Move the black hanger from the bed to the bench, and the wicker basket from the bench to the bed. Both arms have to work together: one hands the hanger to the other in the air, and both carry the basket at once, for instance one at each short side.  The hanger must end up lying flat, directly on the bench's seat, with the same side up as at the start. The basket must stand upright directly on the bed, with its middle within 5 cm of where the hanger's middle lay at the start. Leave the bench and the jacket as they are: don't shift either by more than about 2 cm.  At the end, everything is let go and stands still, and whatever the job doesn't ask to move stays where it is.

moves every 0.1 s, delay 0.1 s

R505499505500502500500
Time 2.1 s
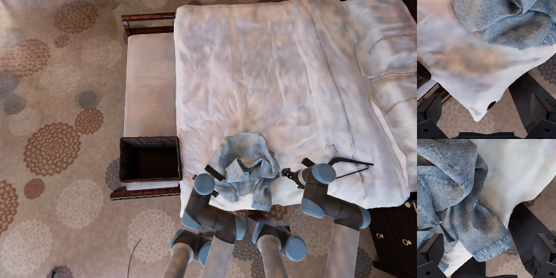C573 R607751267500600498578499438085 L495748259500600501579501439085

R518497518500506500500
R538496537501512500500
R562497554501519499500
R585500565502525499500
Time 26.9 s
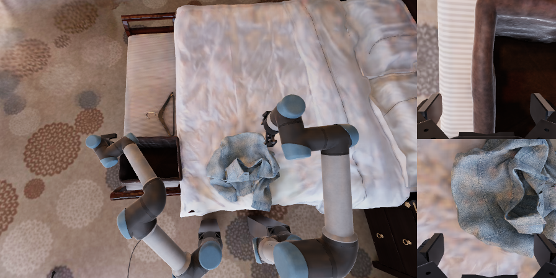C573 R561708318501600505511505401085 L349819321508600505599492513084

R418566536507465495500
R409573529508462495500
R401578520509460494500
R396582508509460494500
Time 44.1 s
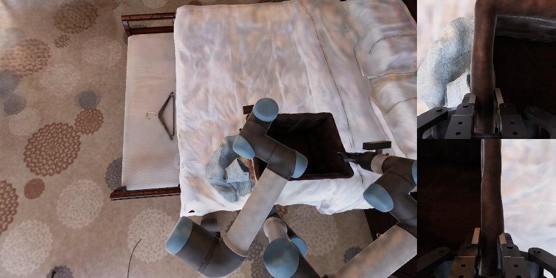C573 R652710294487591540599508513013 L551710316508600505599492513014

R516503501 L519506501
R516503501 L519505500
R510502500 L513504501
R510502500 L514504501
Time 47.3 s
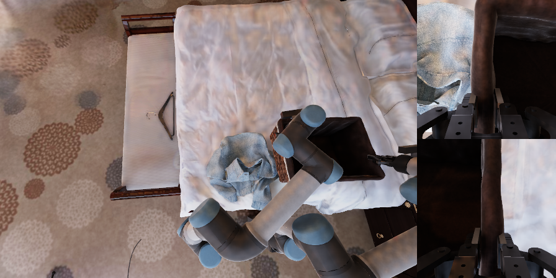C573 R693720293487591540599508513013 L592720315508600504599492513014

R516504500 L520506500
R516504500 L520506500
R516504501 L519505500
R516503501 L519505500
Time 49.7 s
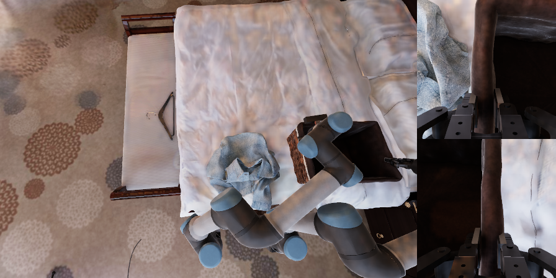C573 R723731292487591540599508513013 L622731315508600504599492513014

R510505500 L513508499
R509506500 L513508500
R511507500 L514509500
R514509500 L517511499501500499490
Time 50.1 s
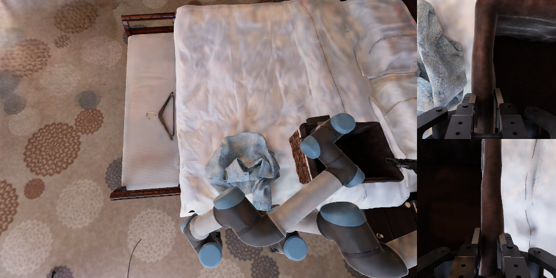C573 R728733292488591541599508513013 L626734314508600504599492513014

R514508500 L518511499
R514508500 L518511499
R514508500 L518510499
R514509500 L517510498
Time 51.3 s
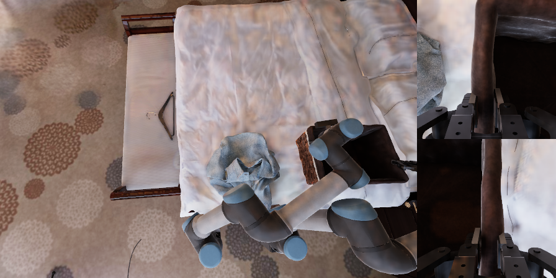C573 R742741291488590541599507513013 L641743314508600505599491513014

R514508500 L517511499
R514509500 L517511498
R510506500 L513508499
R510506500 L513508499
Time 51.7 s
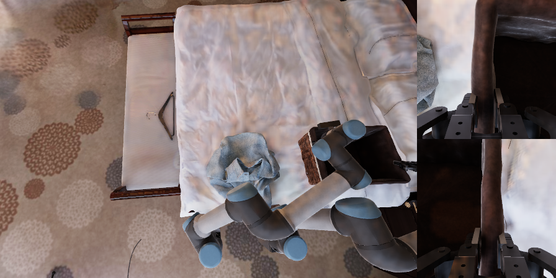C573 R746744291488590541599507513013 L645745313509599505599491513014

R511507500 L514509499
R514509500 L517511498501501499490
R514509500501500500490 L518511499
R514509500 L518511499
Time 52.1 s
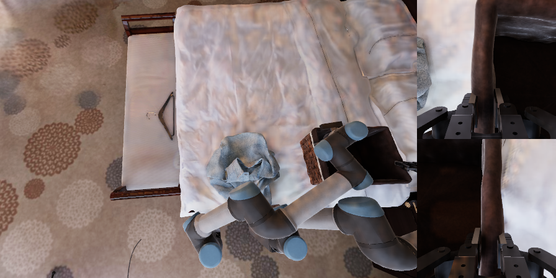C573 R751746291488590541599507513014 L649748313509599506599490513014

R514509500 L518511499
R514509500 L517511498
R514509500 L517511498
R510507500 L513508498
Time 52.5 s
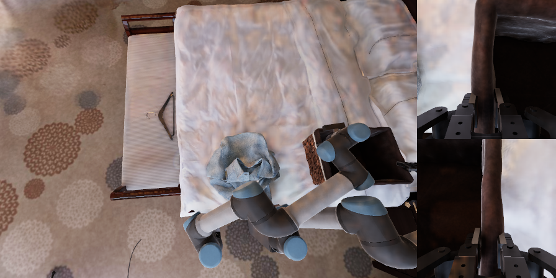C573 R756749290488590542599507513013 L655751313509599506599490512014

R509508500 L512509498
R510509500 L513511498
R512512500 L515514498
R512512500 L516514499
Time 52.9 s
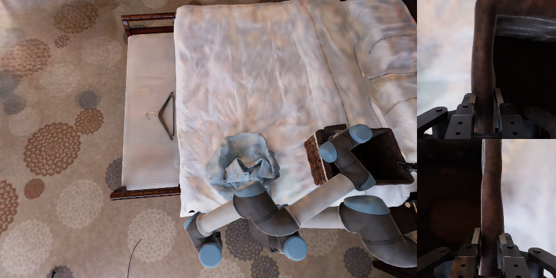C573 R760752290488590542599507513014 L659754313509599506599490512014

R512512500 L515514499
R512512500 L516514499
R512512500 L515514498
R512512500501500500490 L515513498
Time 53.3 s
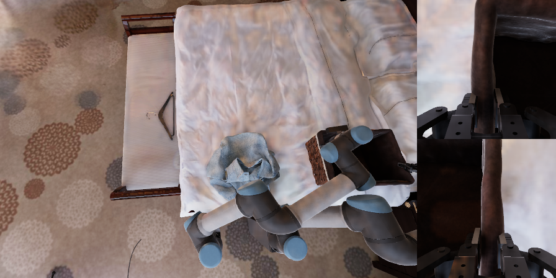C573 R764756290489590542599507513014 L663758313509599506599490512014

R508508500 L511510498
R505509500 L508511499
R503510501 L506512499
R504513501 L507514499
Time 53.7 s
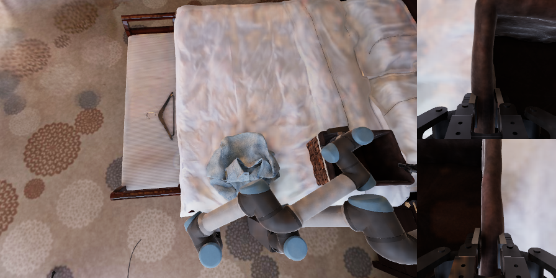C573 R767759290489590543599506513013 L666761313510599506599490512014

R503512500 L506514498
R502512500 L506513498
R502511500 L505512499
R502511500 L505510499
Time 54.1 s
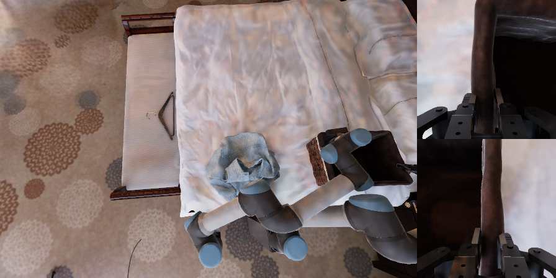C573 R768762290489590543599506513013 L667765313509599506599490512014

R501510500 L505510499
R501510500 L504510499
R501509500 L504509499
R501509500 L504508498
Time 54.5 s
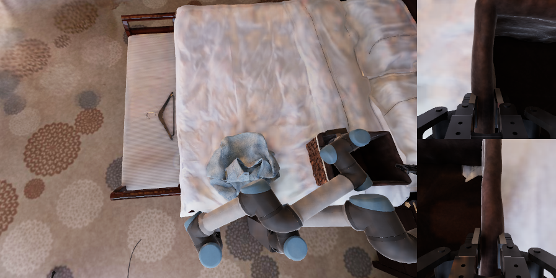C573 R769765290489590543599506513013 L667767313510599506599490512014

R501508500 L504508498
R501508500 L504508499
R500507500 L504508499
R500507500 L503507499
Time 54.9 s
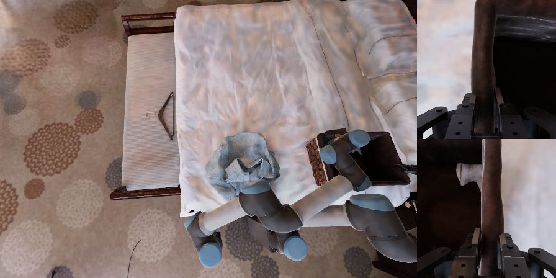C573 R769766290489590543599506513013 L668768313510599506599490512014

R500506500 L503507499
R500506500 L503507499
R500506500 L504507499
R500506500 L503507498
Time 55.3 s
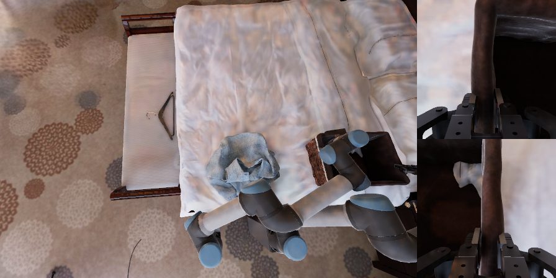C573 R770767290489590543599506513013 L668769313510599506599490512014

R500507500 L503507498
R500507500 L503506498
R500506500 L503505499
R500506500 L504505499
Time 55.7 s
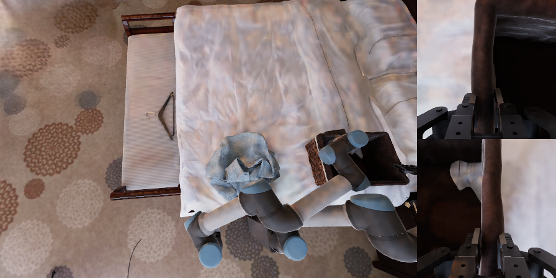C573 R770768290489590543599506513014 L668770313509599506599490512014

R500506499 L504505499
R500506499 L504506499
R500505500 L503505498
R500505500 L503504498
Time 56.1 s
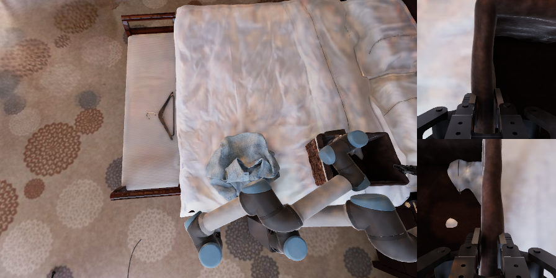C573 R770769290489590543599506513013 L669771313510599506599490512014

R499504500 L502503498
R499503500 L502502499
R499503500 L502502499
R499502500 L502502499
R499502500 L502502499
R499503500 L502502499
R499504500 L502503499
R499504500 L502504499
R499505500 L502504499
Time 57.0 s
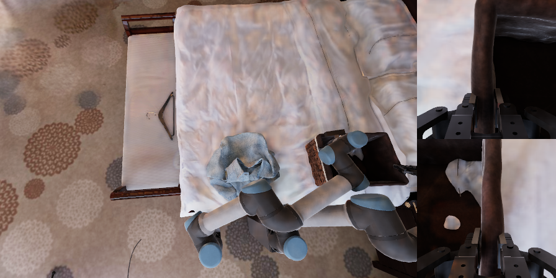C573 R770769290489590543599506513014 L669772313510599506599490512014

R499506500 L502504499
R499507500 L502505499
R498507500 L502506499
R498508500 L501506499
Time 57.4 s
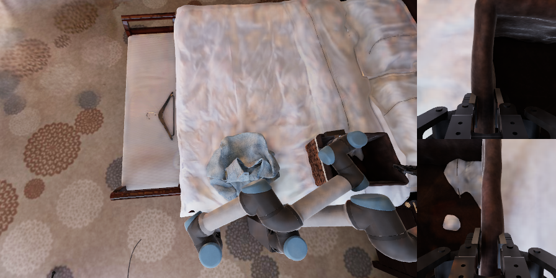C573 R770769290490590543599505513013 L669772313510599506599490512014

R498509500 L501507499
R498509500 L501507499
R498509500 L501507499
R500500500500500500490 L500500500
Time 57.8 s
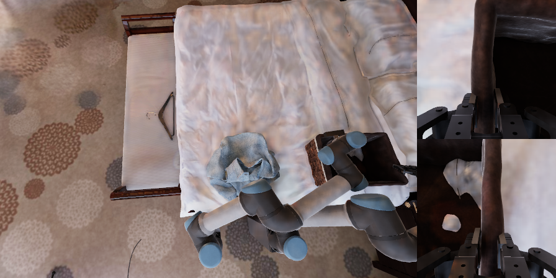C573 R770770290490590543599505513013 L669773313510599506599489512014

L500500500
hold
R499503500 L500504500
R499503500 L500504500
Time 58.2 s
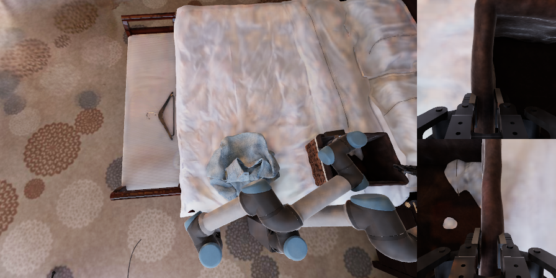C573 R771770290490590543599505513013 L669772313510599506599489512014

R500502500500500500540 L500503500500500500540
R500501500500500500540 L500502500500500500540
R500501500500500500540 L500501500500500500540
R499501500500500501540 L500500500500500500540
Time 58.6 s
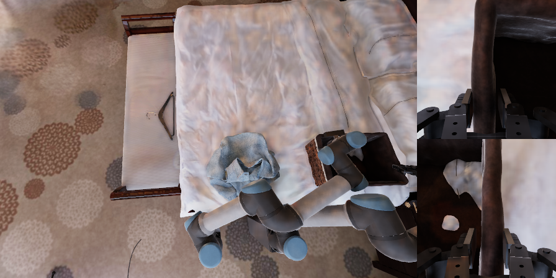C573 R771770290490590543599505513032 L669773313510599506599489512031

R500500499500500500540 L499500500500500500540
R500499499500500500535 L499500500500500500536
R502489494500500500522 L498488499500500500524
R503478489500500500510 L498475499500500500512
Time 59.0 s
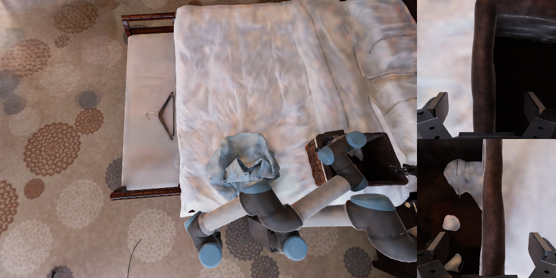C573 R770770290490590543599505513080 L669773313510599506599490512078

R505466484 L496463498
R505461482 L496458497
R505459481 L495458497
R504461482 L496459497
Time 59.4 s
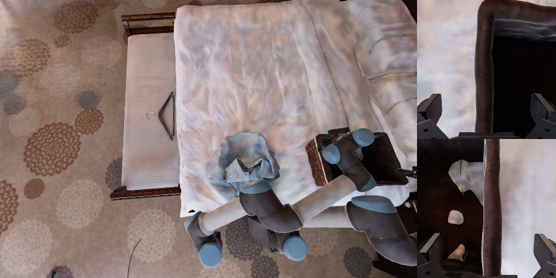C573 R772758284489590543599506513085 L668758312510599506599489512085

R503474488 L497476499
R502487494 L499491500
R501496499
R501496499
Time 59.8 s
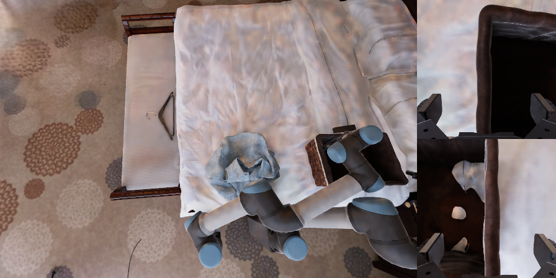C573 R772752281489590543599506513085 L667752311510599506599489512085

R501496499 L500502500
R501497499 L500502500
R500498500
hold
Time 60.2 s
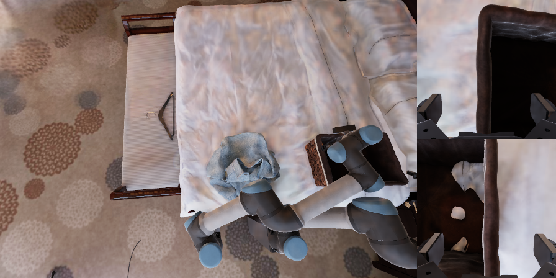C573 R772751281490590543599505513085 L667752311510599506599489512085

hold
hold
hold
hold
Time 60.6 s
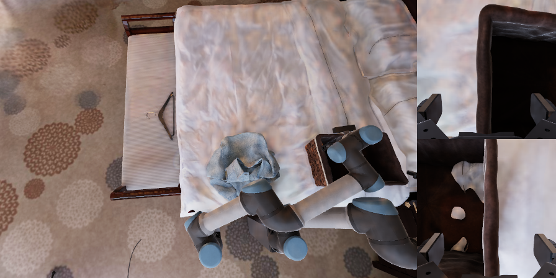C573 R772751281490590543599505513085 L667752311510599506599489512085

hold
hold
hold
hold
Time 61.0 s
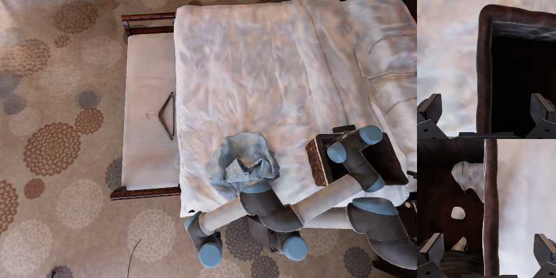C573 R772751281490590543599505513085 L667752311510599506599489512085

hold
hold
hold
hold
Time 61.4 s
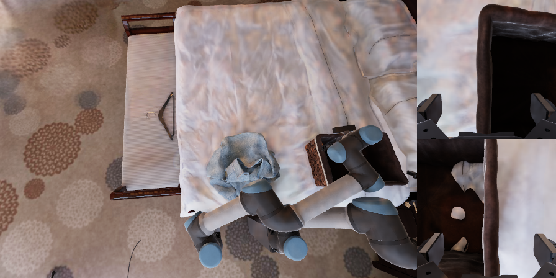C573 R772751281490590543599505513085 L667752311510599506599489512085

done
